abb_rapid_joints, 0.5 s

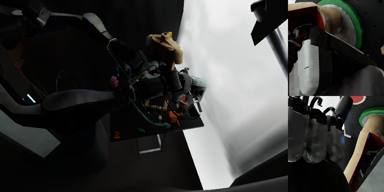R joints -4 -79 107 -143 24 67, 606 -208 120, -30 45 -84, -90 -43 9, 52, tips 50 118 76, 54 42 81, 28 80 14, 41 79 -2, 54 79 -14. L joints 6 -117 105 -154 -84 -13, 569 -10 151, 63 77 -3, -3 -2 -100, 34, tips 39 -104 74, 39 -43 77, 23 -73 15, 37 -72 0, 52 -72 -12. Camera 352 -564 630, 14 64 -76, 97 -23 -2
T_ROB_R: MoveAbsJ [-4.5,-78.7,107.3,-143.0,24.3,66.8], vmax, fine, tool0;
T_ROB_R: g_MoveTo 52.2;
T_ROB_R: Set_thumb [49.5,117.7,76.2];
T_ROB_R: Set_index [53.8,42.1,81.1];
T_ROB_R: Set_middle [27.7,80.0,14.3];
T_ROB_R: Set_ring [40.7,78.9,-1.8];
T_ROB_R: Set_little [54.1,78.8,-14.1];
T_ROB_L: MoveAbsJ [6.4,-117.1,104.9,-153.5,-84.5,-12.8], vmax, fine, tool0;
T_ROB_L: g_MoveTo 33.7;
T_ROB_L: Set_thumb [38.9,-103.5,74.2];
T_ROB_L: Set_index [38.6,-43.4,76.8];
T_ROB_L: Set_middle [23.3,-72.7,15.0];
T_ROB_L: Set_ring [37.4,-72.3,0.4];
T_ROB_L: Set_little [52.5,-72.2,-12.1];

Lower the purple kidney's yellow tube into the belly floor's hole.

T_ROB_R: g_MoveTo 57.5;
T_ROB_R: Set_thumb [49.6,117.4,76.1];
T_ROB_R: Set_index [53.8,42.5,81.1];
T_ROB_L: MoveAbsJ [7.3,-117.3,105.3,-153.0,-83.6,-12.7], vmax, fine, tool0;
T_ROB_L: g_MoveTo 17.5;
T_ROB_L: Set_thumb [38.9,-103.8,74.2];
T_ROB_L: Set_index [38.6,-43.1,76.8];
